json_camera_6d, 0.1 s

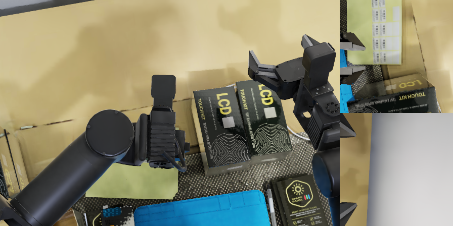R 207 -141 976, -31 -77 56, 95 -29 13, 107. L -5 84 1048, 5 21 98, 100 0 -5, 30. Camera 1139, 0 -31 -95
{"right": {"position": [0.207, -0.141, 0.976], "rotation": [-0.068, -0.570, -0.819, 0.948, -0.293, 0.126], "gripper": 0.107}, "left": {"position": [-0.005, 0.084, 1.048], "rotation": [0.016, -0.977, 0.212, 0.999, 0.004, -0.053], "gripper": 0.030}}

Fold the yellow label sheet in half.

{"right": {"position": [0.207, -0.141, 0.976], "rotation": [-0.068, -0.570, -0.819, 0.948, -0.293, 0.126], "gripper": 0.107}, "left": {"position": [0.006, 0.094, 1.088], "rotation": [0.013, -0.965, 0.262, 0.998, -0.005, -0.066], "gripper": 0.030}}
